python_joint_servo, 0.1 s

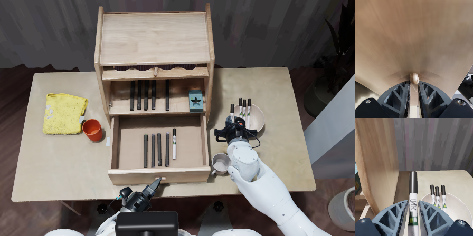R joints -93 -29 75 -123 73 23 -40, 492 -285 198, 89 -1 -46, -1 -100 -1, 13. L joints 121 -61 -58 -112 -88 -3 -13, 293 -14 89, 77 -63 -11, 0 -17 99, 11. Camera -39 -46 1272, 45 -3 -89, -2 -100 2
right.servo_j([-1.620, -0.511, 1.304, -2.146, 1.283, 0.395, -0.704])
right.gripper.move(0.013)
left.servo_j([2.111, -1.065, -1.006, -1.948, -1.536, -0.056, -0.229])
left.gripper.move(0.011)

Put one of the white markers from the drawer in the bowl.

right.servo_j([-1.560, -0.535, 1.281, -1.953, 1.216, 0.346, -0.592])
right.gripper.move(0.000)
left.gripper.move(0.000)
